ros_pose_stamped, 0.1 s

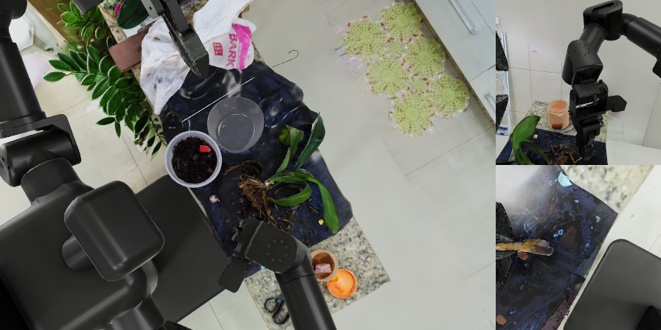R 271 -148 15, -1 0 -100, -49 87 0, 8. L 361 144 460, -4 -86 -50, -8 51 -86, 24. Camera 271 -133 1198, 8 13 -99, 83 -55 0
right_pose: {position: {x: 0.2713, y: -0.1484, z: 0.0154}, orientation: {x: 0.253, y: -0.968, z: -0.001, w: 0.002}}
right_gripper: {position: 0.0082}
left_pose: {position: {x: 0.3610, y: 0.1442, z: 0.4595}, orientation: {x: 0.026, y: -0.867, z: 0.497, w: 0.036}}
left_gripper: {position: 0.0242}

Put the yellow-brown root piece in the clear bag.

right_pose: {position: {x: 0.2710, y: -0.1483, z: 0.0154}, orientation: {x: 0.253, y: -0.968, z: -0.002, w: 0.002}}
right_gripper: {position: 0.0025}
left_pose: {position: {x: 0.3611, y: 0.1443, z: 0.4597}, orientation: {x: 0.026, y: -0.867, z: 0.496, w: 0.036}}
left_gripper: {position: 0.0244}
